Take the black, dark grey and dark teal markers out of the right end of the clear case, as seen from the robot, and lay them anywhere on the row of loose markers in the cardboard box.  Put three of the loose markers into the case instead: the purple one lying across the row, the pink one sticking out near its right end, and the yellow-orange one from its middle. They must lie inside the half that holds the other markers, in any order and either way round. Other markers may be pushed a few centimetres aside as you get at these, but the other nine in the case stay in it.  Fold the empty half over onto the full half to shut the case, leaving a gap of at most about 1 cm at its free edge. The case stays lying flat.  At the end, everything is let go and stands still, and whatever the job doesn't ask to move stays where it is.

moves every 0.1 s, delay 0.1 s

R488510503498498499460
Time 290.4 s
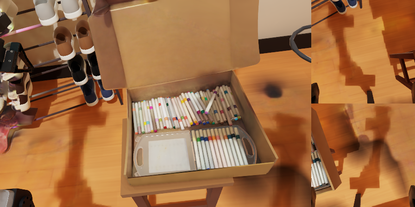C551 R581578317511588547597500476098 L403578354507588547599500484098

R477519505496495498460
R458535510493491495460
R448541513493490493460
R444546516493490491467
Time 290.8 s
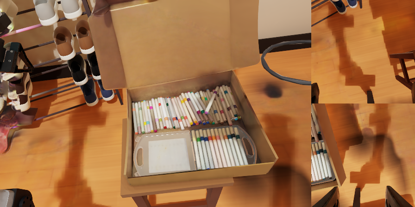C551 R567589319507592538599497490030 L403578354507588547599500484098

R446548518493491490486
R457547518495494490500
R467549519496496491500
R478549516500500494500
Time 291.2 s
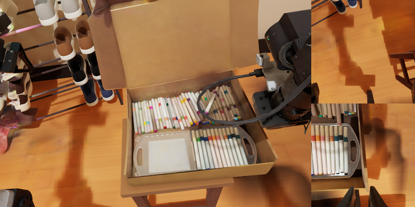C551 R550604321509595529599489506016 L403578354507588547599500484098

R484547515503503496500
R489547513505504498500
R492548513505503499500
R496546513505503499500
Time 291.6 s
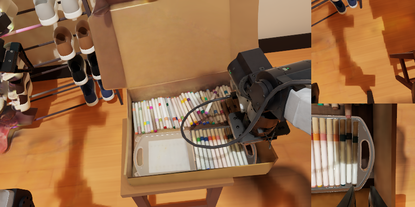C551 R545621322513596526599485507016 L403578354507588547599500484098

R498542513506502500500
R498525513506502500493
R498510512506501500493
R498500511505501500500
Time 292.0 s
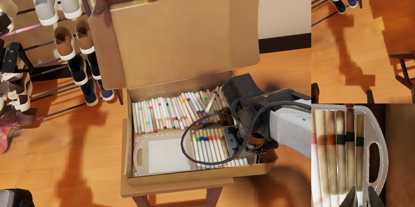C551 R544634323513595527599485506011 L403578354507588547599500484098

R499499507504501499500
R500500504
R500501502
hold
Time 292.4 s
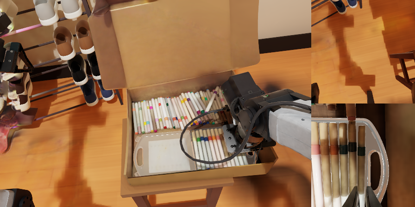C551 R544634325513594530599485505009 L403578354507588547599500484098

R501502499
R501502499
hold
hold
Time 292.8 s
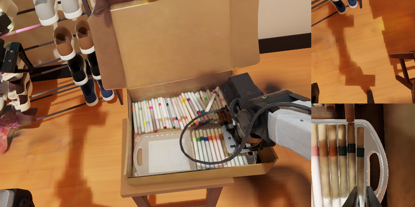C551 R544634325514594531599484504009 L403578354507588547599500484098

hold
R501505499
R501510498
R502514498
R502514499
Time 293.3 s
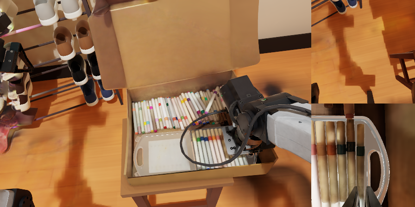C551 R544636324514594530599484504009 L403578354507588547599500484098

R501511501
R500508503
R500507504
R500507504
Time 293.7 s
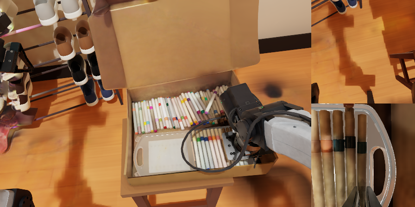C551 R544640323515594530599483504009 L403578354507588547599500484098

R500507503
R500509501
R500506501
R500506500
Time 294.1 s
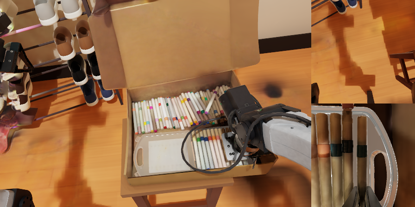C551 R544642324515594531598483504009 L403578354507588547599500484098

R500505499499499501506
R500505499498499501506
R499504499
hold
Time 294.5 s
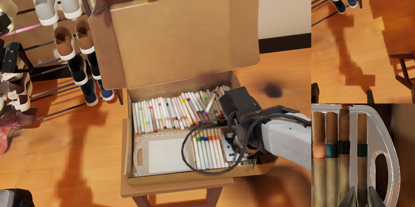C551 R545643324515594531598483504014 L403578354507588547599500484098

hold
hold
hold
hold
hold
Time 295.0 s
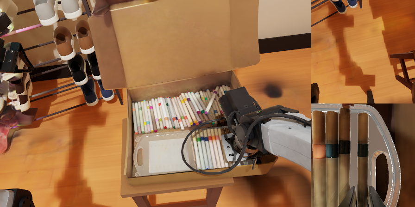C551 R544643324515594531598483504014 L403578354507588547599500484098

hold
R499500500500500501495
R499500500500500501495
R500500499500500501495
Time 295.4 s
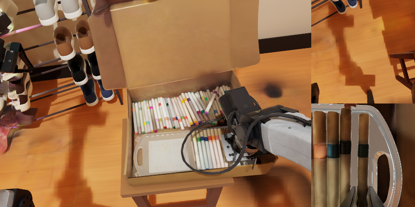C551 R544643324514594531598483505011 L403578354507588547599500484098

R501500499500501500495
R501500500500501500495
R501500499500501500495
R501486497500500500506
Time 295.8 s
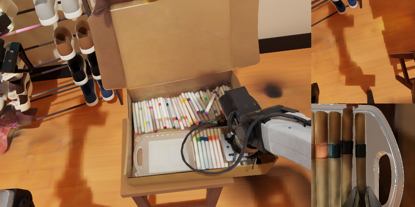C551 R544643324514594531599484505009 L403578354507588547599500484098

R501472494
R496456495
R492442498
R472454513502499501500
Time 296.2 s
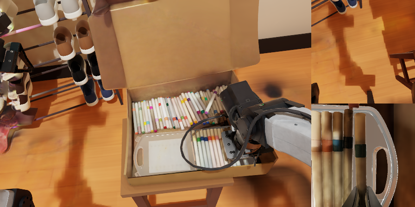C551 R543636324512595529599486506009 L403578354507588547599500484098

R455474523500497502500
R442493531497496503500
R439501537497497503500
R437498541499498505500
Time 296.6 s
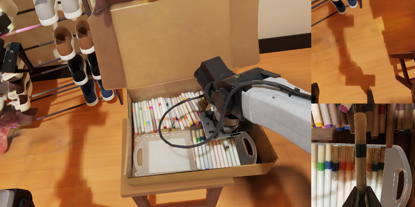C551 R528629333507595530599489512009 L403578354507588547599500484098

R435493544501498506500
R434492544501497506500
R434494542500497505500
R444498533499497504500
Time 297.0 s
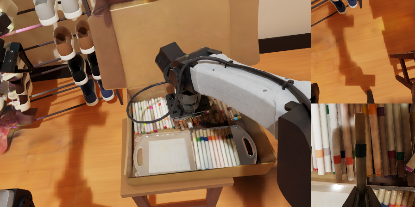C551 R503628352498595530598496517009 L403578354507588547599500484098

R454501525499497503500
R472511512
R483519506
R492526500
